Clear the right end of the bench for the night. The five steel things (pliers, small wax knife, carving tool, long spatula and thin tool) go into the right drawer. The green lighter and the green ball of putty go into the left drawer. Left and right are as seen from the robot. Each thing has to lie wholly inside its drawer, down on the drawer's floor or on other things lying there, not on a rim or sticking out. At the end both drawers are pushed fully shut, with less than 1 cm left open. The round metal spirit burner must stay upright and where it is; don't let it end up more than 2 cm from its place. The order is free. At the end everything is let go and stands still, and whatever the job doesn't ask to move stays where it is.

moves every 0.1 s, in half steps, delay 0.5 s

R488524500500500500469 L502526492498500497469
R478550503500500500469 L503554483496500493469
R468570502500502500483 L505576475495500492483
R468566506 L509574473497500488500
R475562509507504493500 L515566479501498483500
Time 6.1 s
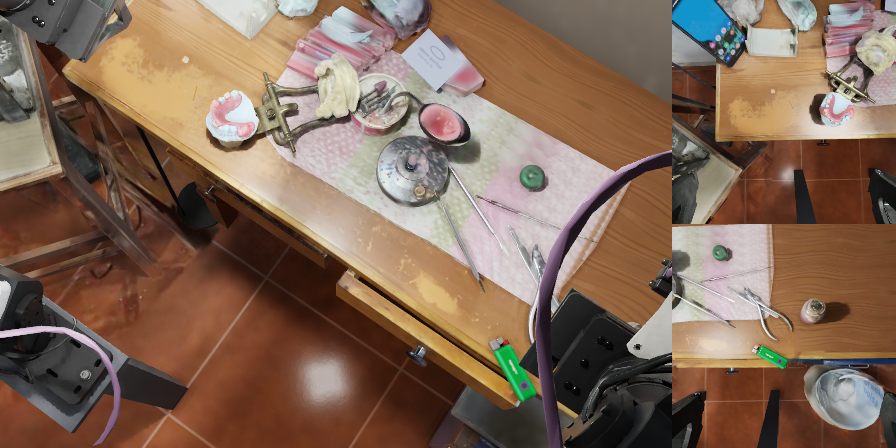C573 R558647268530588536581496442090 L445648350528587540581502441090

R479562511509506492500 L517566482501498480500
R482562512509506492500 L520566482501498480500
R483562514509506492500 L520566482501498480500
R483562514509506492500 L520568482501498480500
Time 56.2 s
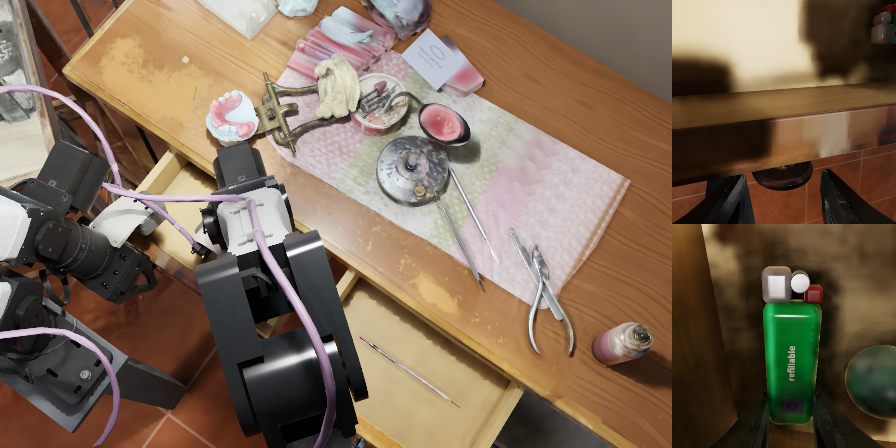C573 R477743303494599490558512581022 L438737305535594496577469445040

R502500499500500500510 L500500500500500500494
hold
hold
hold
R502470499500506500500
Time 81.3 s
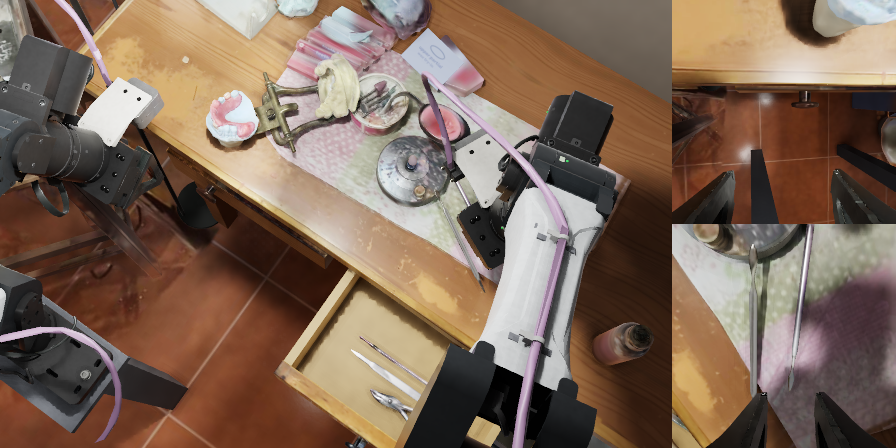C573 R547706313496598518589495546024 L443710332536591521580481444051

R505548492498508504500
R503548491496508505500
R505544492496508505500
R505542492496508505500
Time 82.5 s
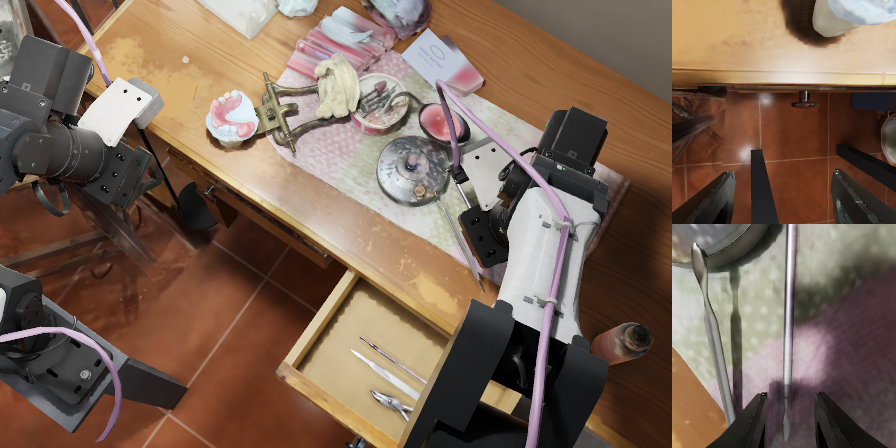C573 R547717314494598519591498542024 L444710332536591521580481444051

R502520489495506503500
R502514492497504502500
R501506494
hold
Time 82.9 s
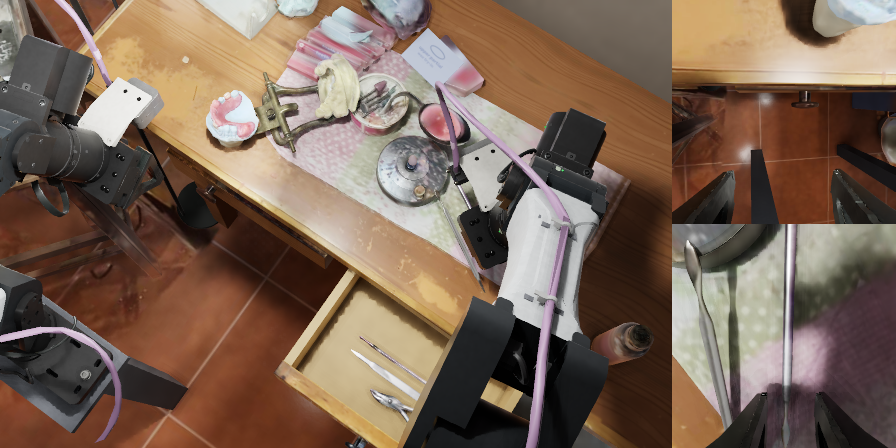C573 R547718314494598519591498542024 L444710332536591521580481444051

hold
hold
R499502498500500500477
R499500498500500500477
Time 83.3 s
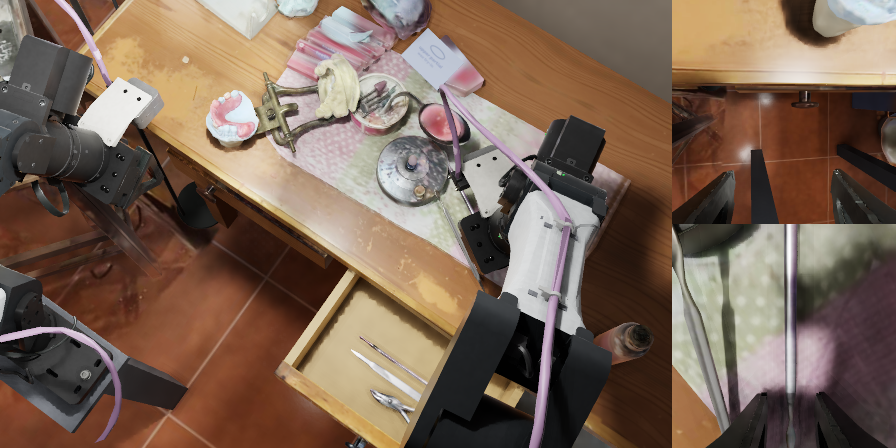C573 R548720312493598517592500539024 L444710332536591521580481444051

R499500498498500501491
hold
hold
hold
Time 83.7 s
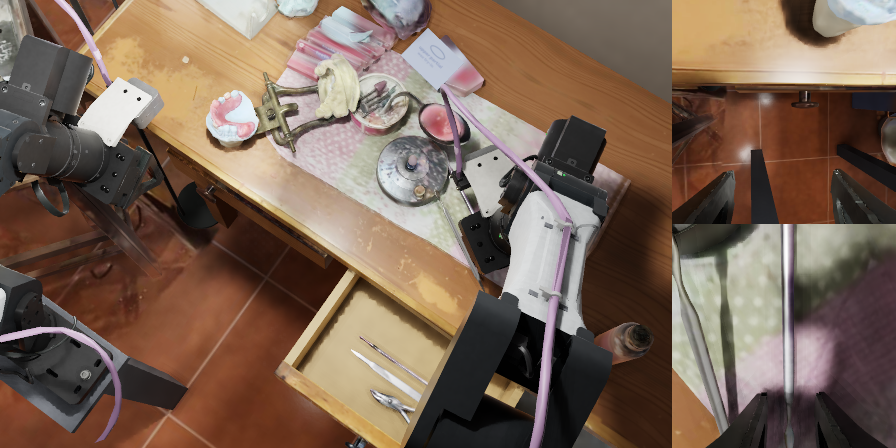C573 R548720313493598517592499539009 L444710332536591521580481444051

R499470498
R500440500
R494408487502496499497
R491380479506492494497
R482390457509484492497
R473412441510478489497
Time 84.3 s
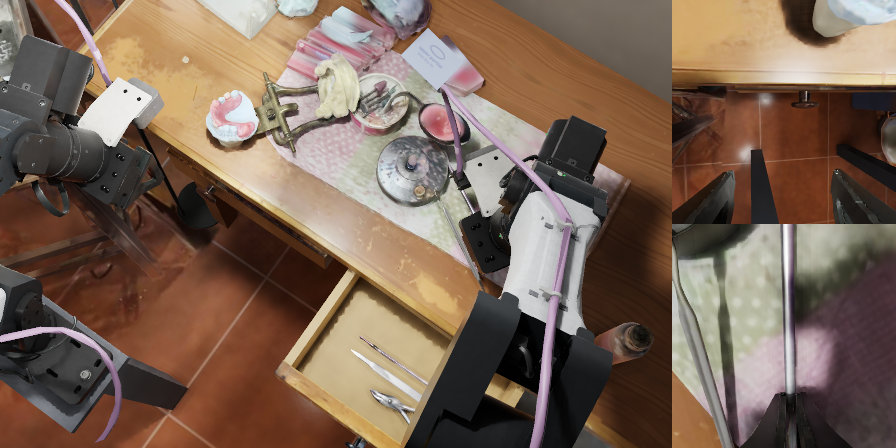C573 R548720313493598517592500539005 L444710332536591521580481444051

R468456425508474487497
R468486418506472487497
R474496427507472486497
R482492440515472483497
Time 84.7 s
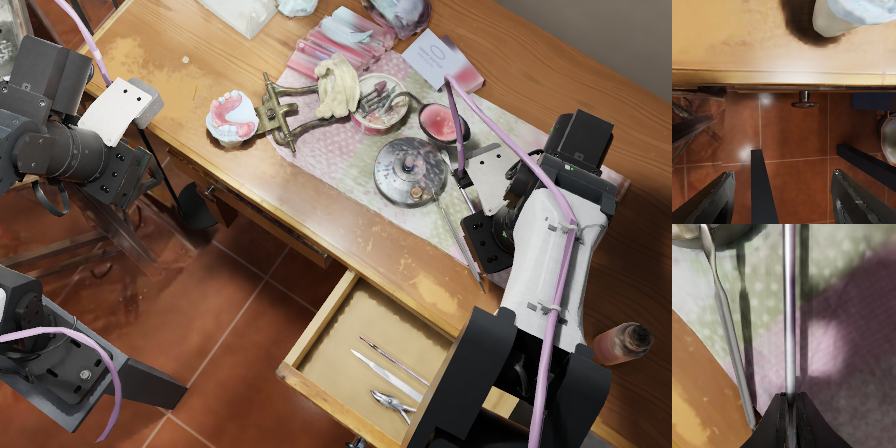C573 R546710310493598516592500540005 L444710332536591521580481444051

R487488447518472481497
R487490447520472480497
R488496448520470480497
R489504450518470481497
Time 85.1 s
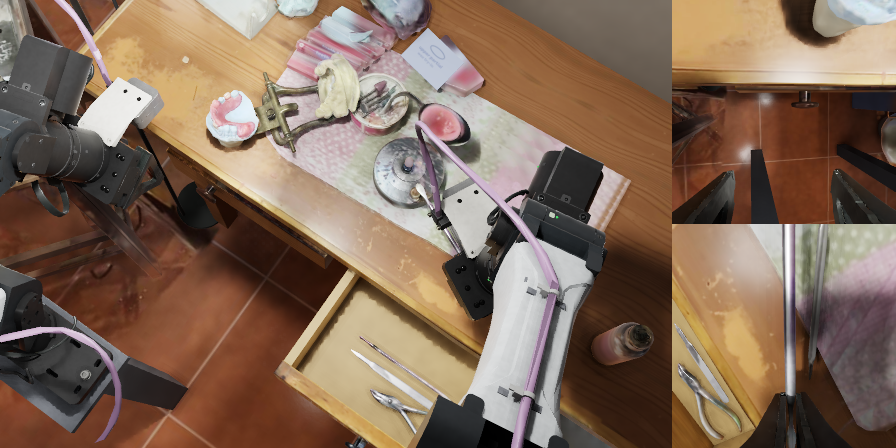C573 R538708294492599514587500550005 L444710332536591521580481444051

R490518456518470481497
R491528461520472482497
R494542473518474484497
R500548486519474485497
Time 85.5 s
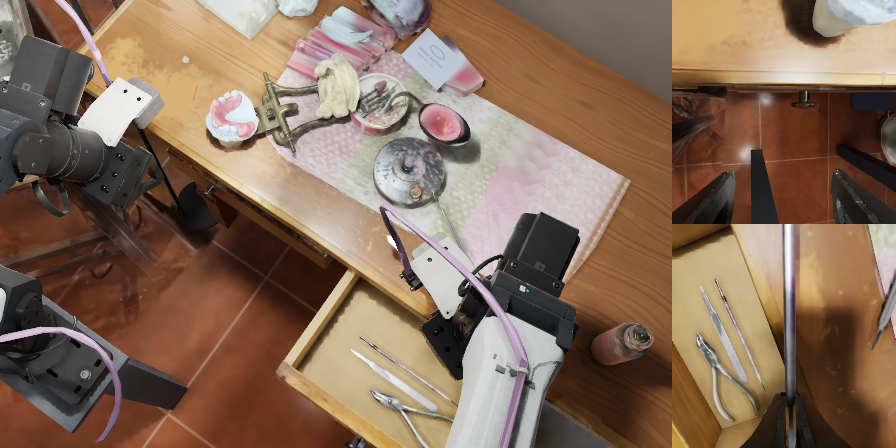C573 R533710282494598518581494559005 L444710332536591521580481444051

R506554506521476484497
R511558517522478486497
R512558526520482487497
R516550532521486489497
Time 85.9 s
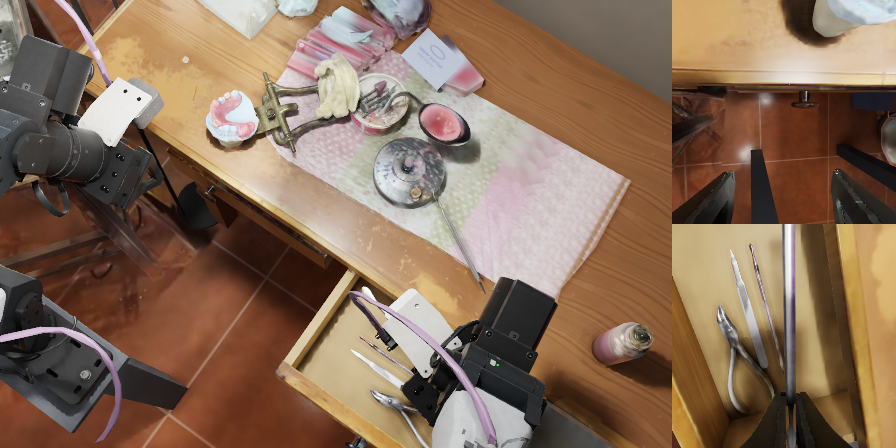C573 R528718269496598520572489568005 L444710332536591521580481444051

R518536538521488489497
R519516540521490489497
R518510538520490490497
R514510532516492492497
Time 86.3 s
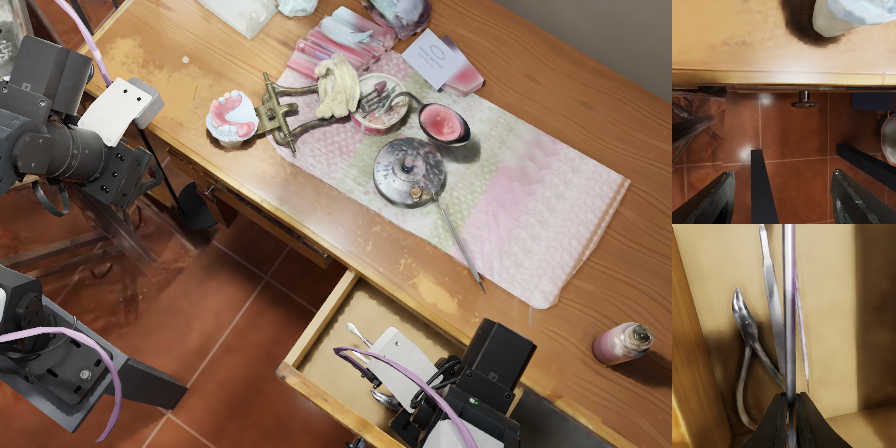C573 R527729266496598521567487573005 L444710332536591521580481444051

R510514522513492494497
R508512519511492495497
R508508519513492494497
R509508521512494492497
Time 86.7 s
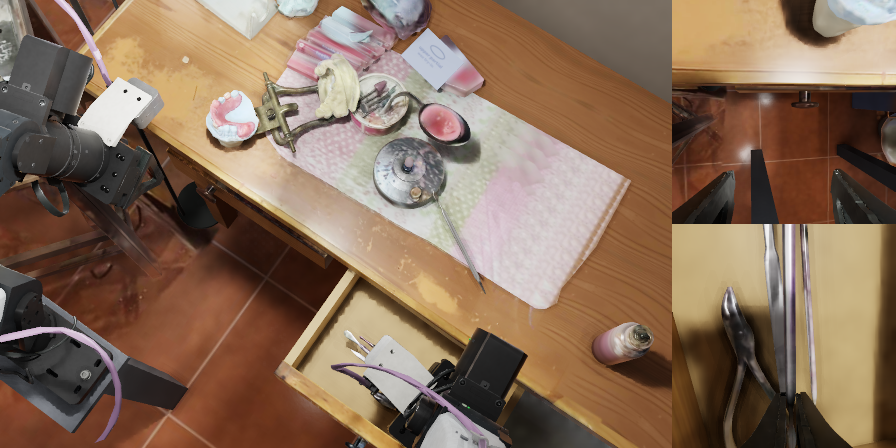C573 R528736267497597525564483575005 L444710332536591521580481444051

R508508519510494493497
R508508519508494495497
R508500519508494495497
R506496517508494495497
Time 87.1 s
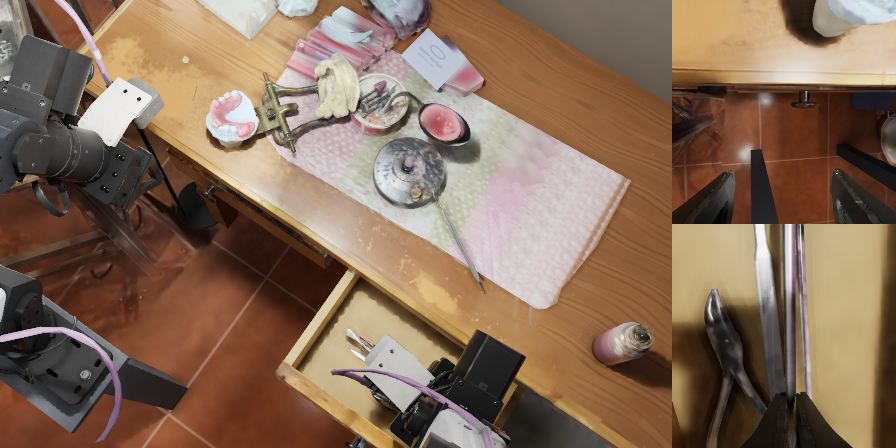C573 R528739268498596526563481575005 L444710332536591521580481444051

R505492516508494495497
R504492514507494496497
R503494512507494496497
R502494511507494496497
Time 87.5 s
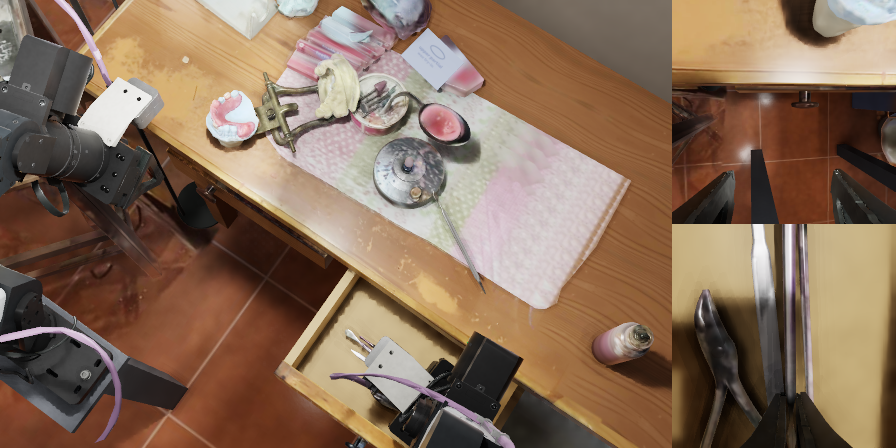C573 R528742268498596527562480575005 L444710332536591521580481444051

R502494511506496498497
R503494508
R503494508
R503494508
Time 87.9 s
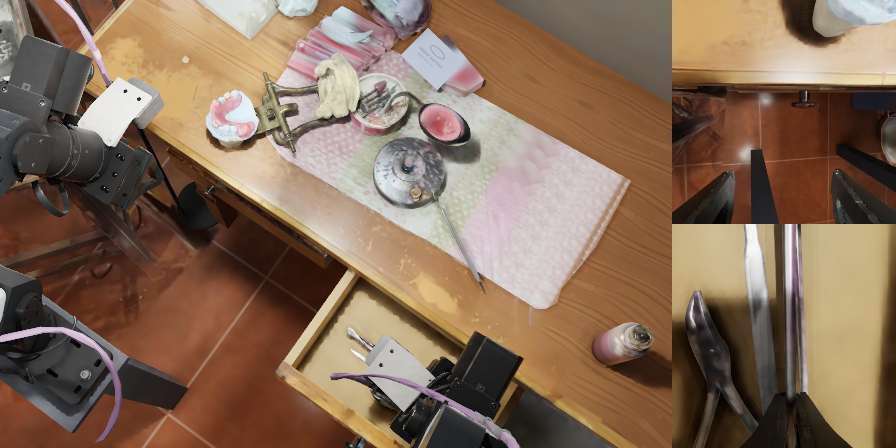C573 R529742269499596528562479576005 L444710332536591521580481444051

R504494507
R503496505
R502498503
hold
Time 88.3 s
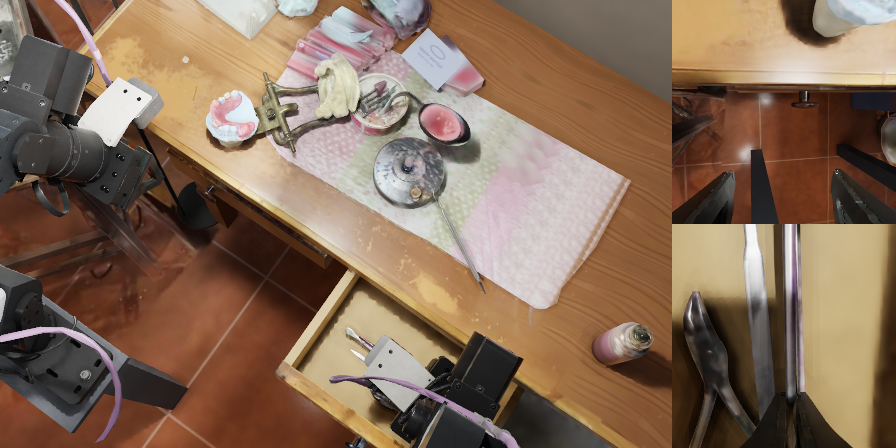C573 R529742269498596529560477577005 L444710332536591521580481444051

hold
R503500501500500500523
R503500501500500500523
R501500502499500498516
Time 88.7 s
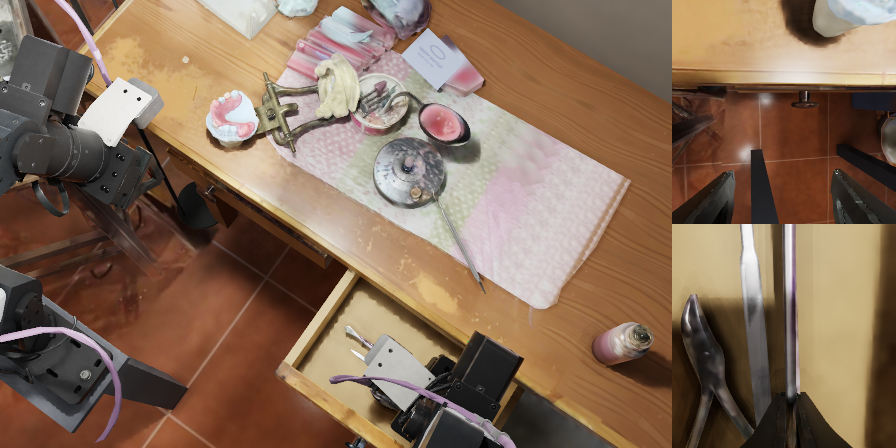C573 R529741270499595530560476576005 L444710332536591521580481444051

hold
hold
hold
R503472501497504499500
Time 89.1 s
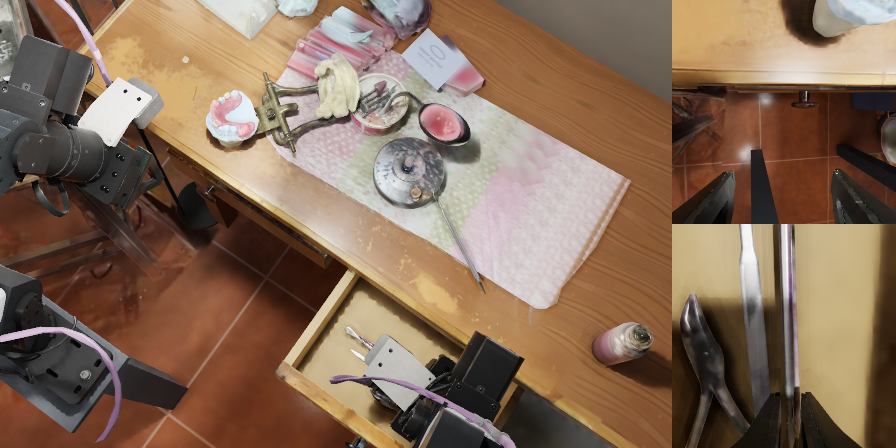C573 R529741270498595531560476576025 L444710332536591521580481444051

R502444503496508501500
R503414505495510503500
R498408497489512505500
R491408489480518510500
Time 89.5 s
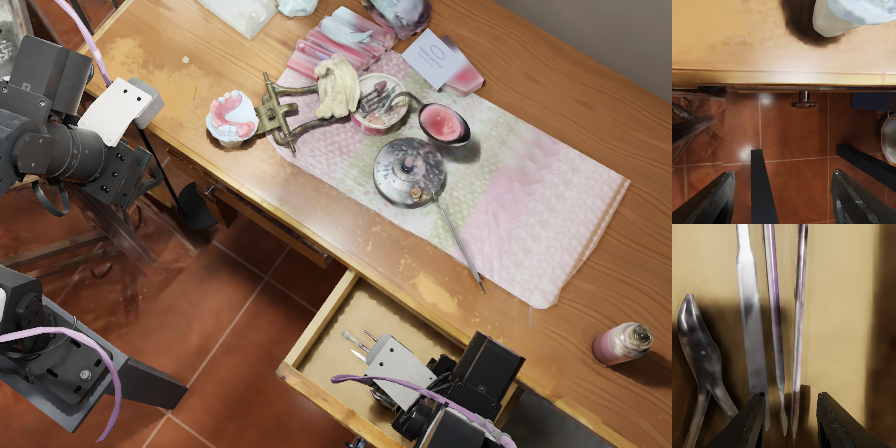C573 R529741270499595531560476576026 L444710332536591521580481444051

R485410488474520515500
R492422505472526519500
R498432518472528519500
R501458528472530519500
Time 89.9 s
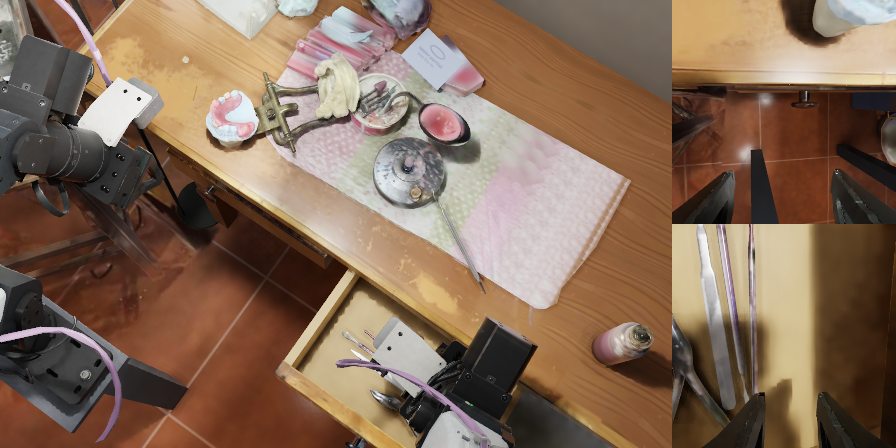C573 R533727276503593537561469573026 L444710332536591521580481444051

R503476534470530517500
R506492542472530516500
R511494550477528515500
R514494555480528513500
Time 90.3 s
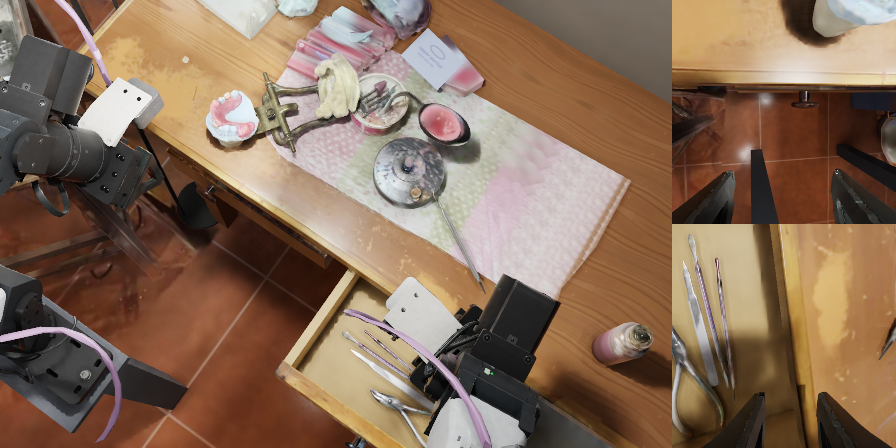C573 R534709284501594533570476567026 L444710332536591521580481444051

R515494560482528512500
R512498562484528513500
R512504562483528514500
R505534537483526514500
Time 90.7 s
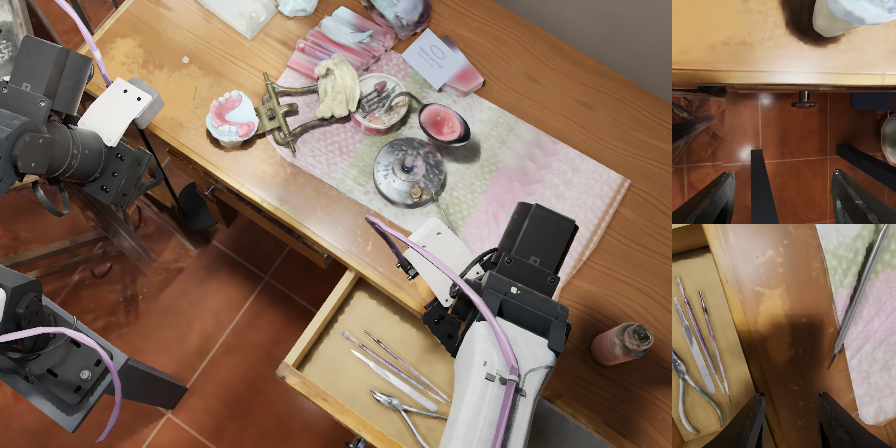C573 R537705295497597525579487560026 L444710332536591521580481444051

R497554514484522513500
R490566495485516510500
R489552490488512508500
R490550492492508505500
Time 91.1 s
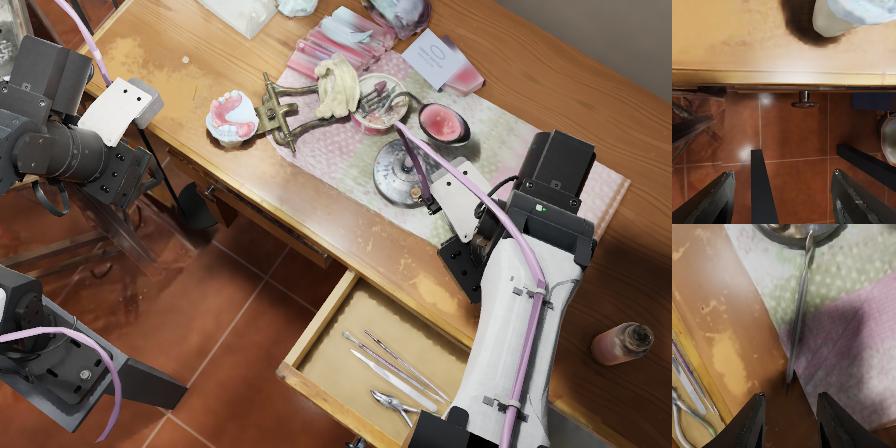C573 R541703309496597522586492550026 L444710332536591521580481444051

R490548492493504504500
R490550492495502503500
R491548494495502503500
R491544494495502503500
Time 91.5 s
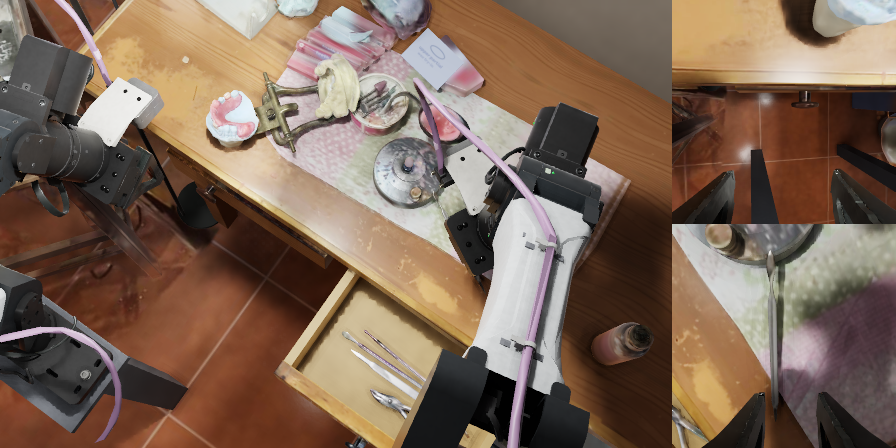C573 R542708310494598518590497544026 L444710332536591521580481444051

R491542497495502503500
R491542494495502503500
R489544490493502504500
R489536490493500504500
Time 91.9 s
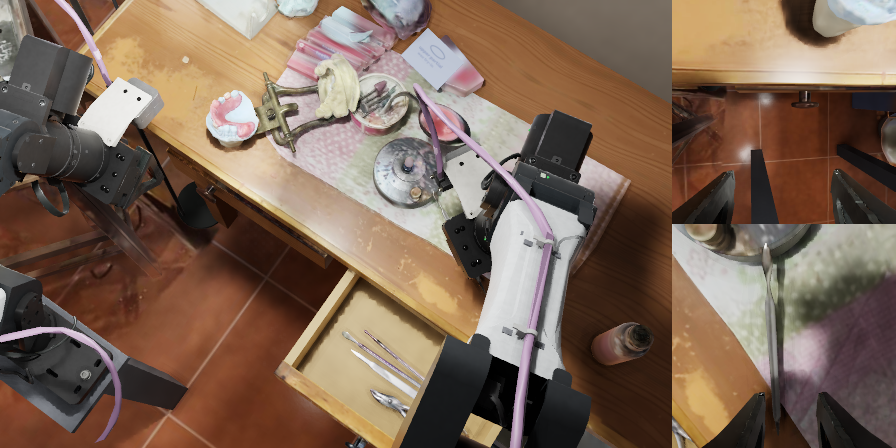C573 R542712310494598518590498543026 L444710332536591521580481444051

R489530490493500504500
R489526490493500504500
R489524490493500504500
R488524489493500504500
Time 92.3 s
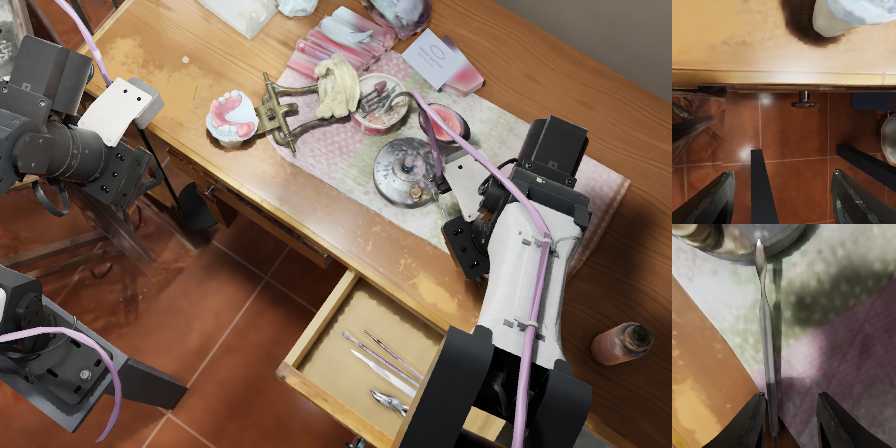C573 R542715310494598519590497543026 L444710332536591521580481444051

R489522490495500503500
R490514492
R496504498
hold
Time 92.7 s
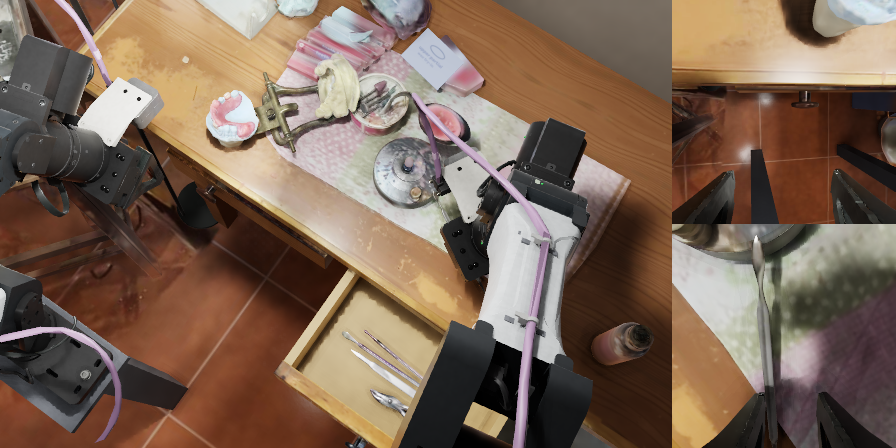C573 R542716310494598518590497543026 L444710332536591521580481444051

hold
hold
hold
R500498500500500500475
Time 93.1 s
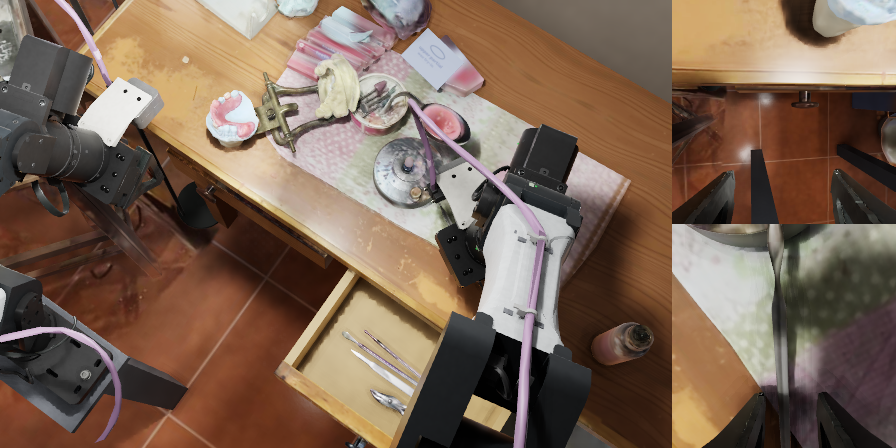C573 R541719309493598516590500543026 L444710332536591521580481444051

R500498500500500500475
R500498500500500500490
hold
hold
hold
